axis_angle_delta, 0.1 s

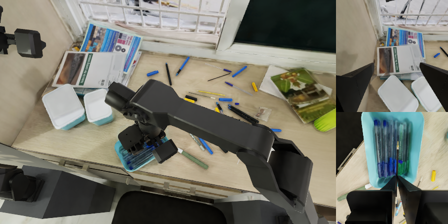R 201 34 93, 11 9 -99, 74 66 14, 1. L 355 399 276, 74 2 -67, 0 -100 -2, 86. Camera 15 -43 600, 48 6 -88, 13 -99 0

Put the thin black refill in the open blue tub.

right position: -2.0 3.2 -1.3; rotation: -0.20 -0.28 0.94 1.8; gripper: 0.0
left position: 0.0 0.0 0.0; rotation: -0.47 -0.83 0.30 0.1
